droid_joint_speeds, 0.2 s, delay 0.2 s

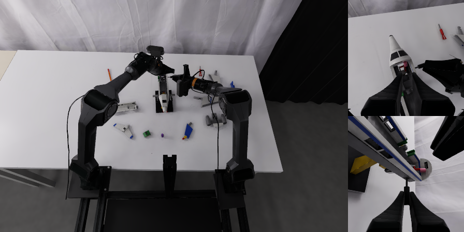R joints 6 130 -77 -65 -42 -26, 506 -41 103, 56 75 -35, 49 4 87, 9. L joints -32 121 -105 5 43 -20, 492 29 168, 54 -22 -82, -25 -96 9, 15. Camera -191 -29 918, 49 -1 -87, 2 -100 2

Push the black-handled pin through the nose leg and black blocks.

[0.07, 0.00, -0.04, 0.04, 0.05, 0.01, 0.93, 0.00, 0.00, 0.00, 0.00, 0.00, 0.00, 0.86]
